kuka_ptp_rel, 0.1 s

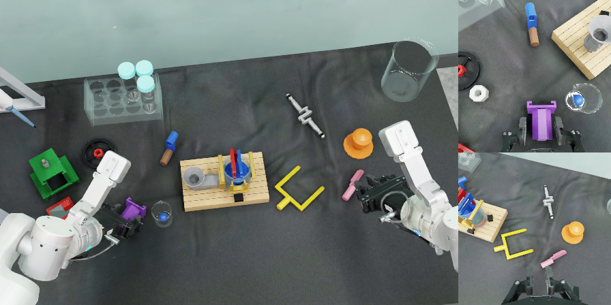R joints 49 75 -65 -125 95 35 -31, 444 -209 173, 66 26 -71, 37 -93 0, 17. L joints -26 56 44 -96 -53 47 -10, 483 230 37, 47 -34 -81, -59 -81 0, 40. Camera 86 69 1083, 44 -5 -90, -11 -99 0

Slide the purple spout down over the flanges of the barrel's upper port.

L: PTP_REL {A1 -0.22, A2 -0.46, A3 0.26, A4 0.55, A5 0.32, A6 -0.12, A7 -0.07}
L: GRIP(40.8)
